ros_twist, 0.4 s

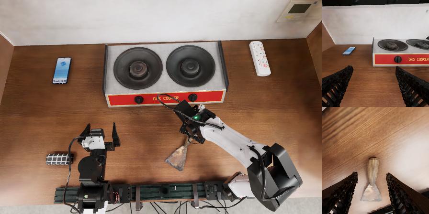R 235 -118 62, 14 -10 -99, -54 -84 1, 56. L 244 247 168, 99 2 -14, 1 -100 -3, 94. Camera 31 23 899, 36 -1 -93, -3 -100 -1

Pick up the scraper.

right_twist: {linear: {x: -0.012, y: 0.007, z: -0.089}, angular: {x: -0.01, y: 0.02, z: -0.06}}
right_gripper: {position: 0.051}
left_twist: {linear: {x: 0.000, y: 0.000, z: 0.000}, angular: {x: 0.00, y: 0.00, z: 0.00}}
left_gripper: {position: 0.094}
